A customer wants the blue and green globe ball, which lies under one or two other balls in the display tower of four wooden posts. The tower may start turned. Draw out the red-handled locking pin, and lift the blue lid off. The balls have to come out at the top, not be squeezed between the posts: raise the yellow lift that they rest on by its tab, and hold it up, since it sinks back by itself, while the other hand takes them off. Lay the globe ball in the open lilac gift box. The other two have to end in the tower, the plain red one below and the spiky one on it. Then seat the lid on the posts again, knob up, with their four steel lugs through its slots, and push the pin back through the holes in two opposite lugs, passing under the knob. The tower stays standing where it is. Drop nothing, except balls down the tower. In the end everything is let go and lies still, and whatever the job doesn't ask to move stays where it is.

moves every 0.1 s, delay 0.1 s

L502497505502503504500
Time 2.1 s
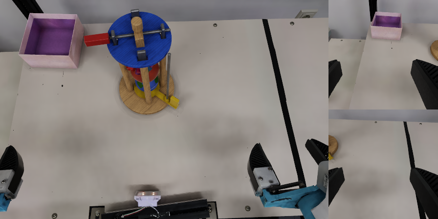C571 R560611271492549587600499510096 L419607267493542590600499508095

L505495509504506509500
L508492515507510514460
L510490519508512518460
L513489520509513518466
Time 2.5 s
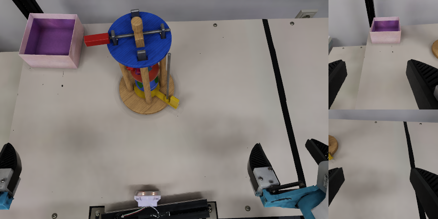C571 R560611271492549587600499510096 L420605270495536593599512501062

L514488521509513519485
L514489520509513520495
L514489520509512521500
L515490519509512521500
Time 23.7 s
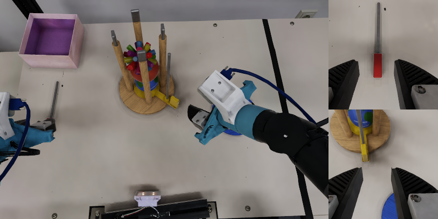C571 R522631301456575549567490574041 L424640290501584555600497502047

R489508496495493503500
R490507496496493503500
R491507496496494504500
R494507497496496503500
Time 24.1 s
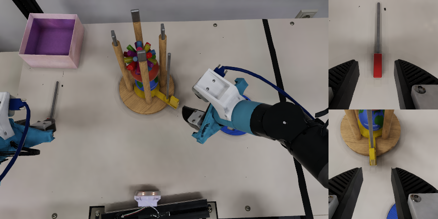C571 R518632301451575544561494579041 L424640290501584555600497502047

R494506496497496503500
R493506496497496504500
R495505496497497503500
R497505496497498503500
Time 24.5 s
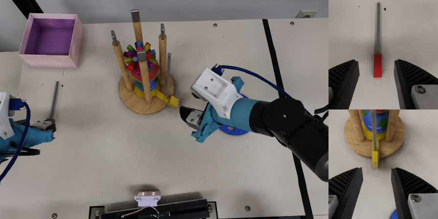C571 R517633301447574542559496581041 L424640290501584555600497502047

R498504496497499502500
R499504497497499501500
R499504496497500501500
R500504496497500501500
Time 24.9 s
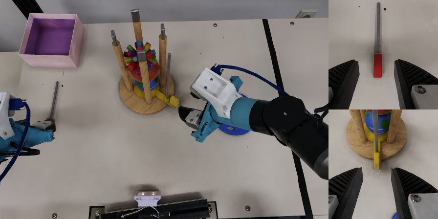C571 R516633301447574541558497581041 L424640290501584555600497502047

R500504496
R500504497
R500503498
R501502498
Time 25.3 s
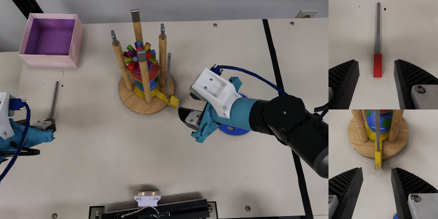C571 R516633301446574540558498582041 L424640290501584555600497502047

R501501498
R500501499
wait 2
R496506503
R491512506
R486518511
R483521514
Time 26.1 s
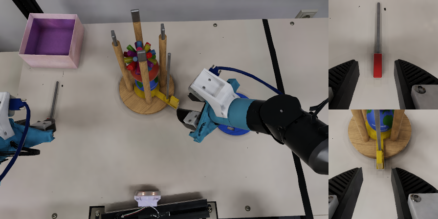C571 R514637301445575538558502581041 L424640290501584555600497502047

R485519515 L501494500500501500500
R487514515503499499500 L503489501501502500500
R492505513504499499500 L510477503502505500500
R495499510504499500500 L517467504504507500500
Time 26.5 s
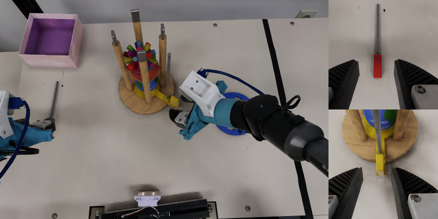C571 R510644304446575537559502581041 L425638291502583555600498500047

R496497508503499499500 L519464504504507500500
R497497507503499499500 L521464504504508499540
R498497506503499499500 L523465504503508499540
R499497505503499499500 L526465504503510500533
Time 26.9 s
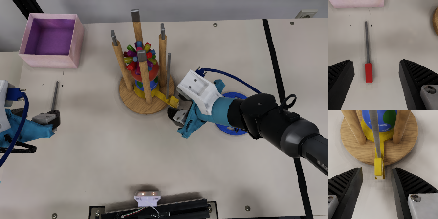C571 R510644304446575538559502581041 L432626293507581559599498490080

R499497505503499499500 L520474503502507499515
R499497505503499499460 L520474503503507499506
R499497504502499499460 L523472504503508499500
R499498503501500499474 L528467505504510499500
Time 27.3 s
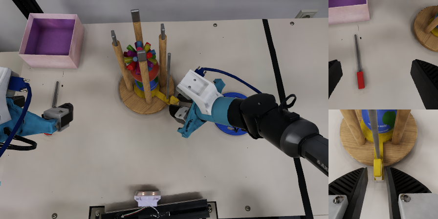C571 R510644305446575539558500581010 L440617295514579560598498481094

R499499501501500500491 L521474504503507500500
R499498501501500500491 L521476504502507500500
R499498501500500500491 L524476504502508499500
R499497501 L528472506502509499500
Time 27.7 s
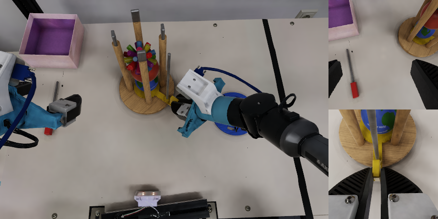C571 R510644305446575539558500582010 L448607298520576562596498471094

R499497501 L521478504502507499500
R499491501501501501491 L523478504502507499500
R499486501 L526477504501507499500
R499481501502501502491 L530472506502508498500
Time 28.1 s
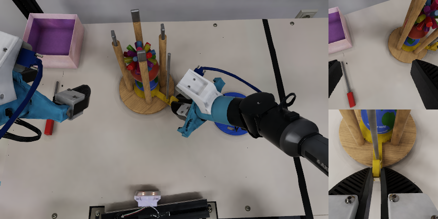C571 R510643305446575539558499582010 L456599300526574562593499463094

R499482501502501503491 L522479504501506498500
R499471501503500504491 L528473506502508498500
R499460500504500505491 L539465508503510498500
R498450500504500506491 L548456509504512497500
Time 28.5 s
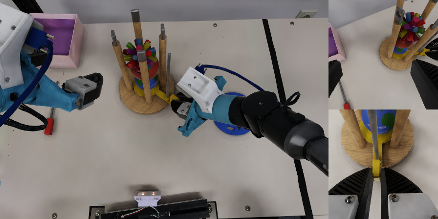C571 R510638305445574540558499581010 L465589304532571562589500454094

R498447500504500507491 L550452510505512496500
R498454500504500506491 L541461508503510497500
R499460500504500505491 L534471505502508498500
R499471500503500504491 L520485501500505499500
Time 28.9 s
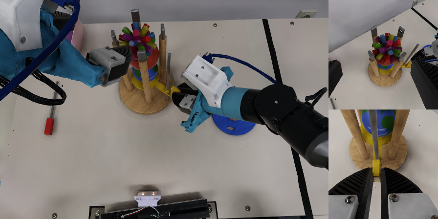C571 R510627306442570542558499581010 L478576308541567563584501445094

R498480500502500503491 L510494498
R498485501502500503491 L504499497
R499488501 L502500497
R499488501 L502500498
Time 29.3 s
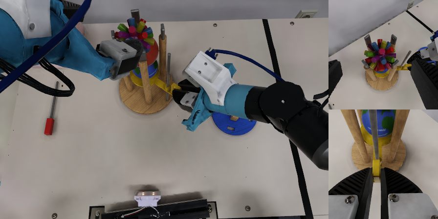C571 R510624306442569542558499581010 L482573308542567561582501443094

R499488501 L502499498
R499490501 L502499498
R499493501 L501499499
R499495500
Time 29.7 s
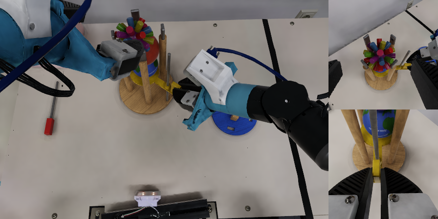C571 R510622306440568543558499582010 L482573308543567561582500442094

R499497501
R499498501
hold
hold
